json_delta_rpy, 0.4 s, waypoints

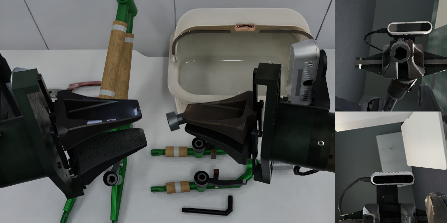R 198 -17 506, 30 94 -16, -16 -11 -98, 12. L 166 51 546, 28 -96 -4, 18 1 98, 33. Camera -13 -8 852, 54 6 -84, 3 -100 -5

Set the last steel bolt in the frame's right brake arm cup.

{"right": {"position": {"x": -5.0, "y": -7.7, "z": 26.1}, "rotation": {"roll": 4.6, "pitch": -1.9, "yaw": -0.5}, "grip": 0.00}, "left": {"rotation": {"roll": 0.0, "pitch": 0.1, "yaw": 0.0}}}
